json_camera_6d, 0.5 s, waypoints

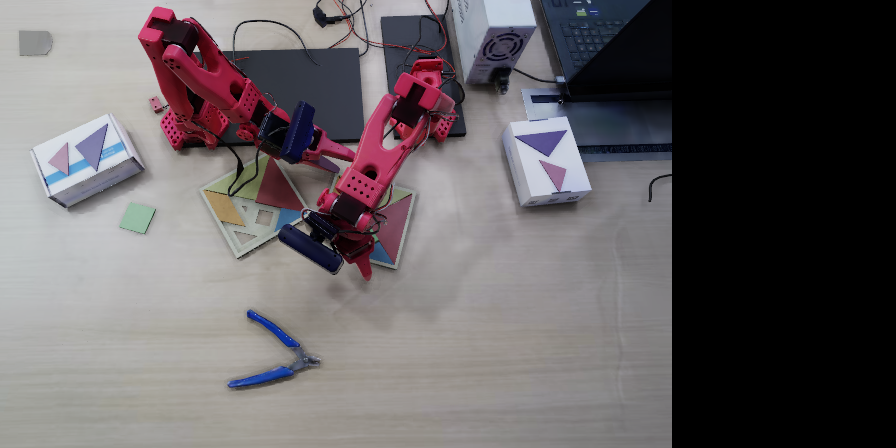R 5 -90 665, 76 41 50, -58 9 81, 56. L 21 35 633, 4 29 96, -47 -84 27, 61. Camera 622, 1 -34 -94
{"right": {"position": [0.005, -0.090, 0.665], "rotation": [-0.289, 0.906, -0.309, -0.582, 0.090, 0.808], "gripper": 0.056}, "left": {"position": [0.021, 0.035, 0.633], "rotation": [-0.881, 0.462, -0.103, -0.471, -0.839, 0.272], "gripper": 0.061}}

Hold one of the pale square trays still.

{"right": {"position": [0.005, -0.090, 0.665], "rotation": [-0.288, 0.906, -0.309, -0.581, 0.091, 0.809], "gripper": 0.057}, "left": {"position": [0.018, 0.036, 0.625], "rotation": [-0.879, 0.464, -0.106, -0.475, -0.837, 0.273], "gripper": 0.061}}
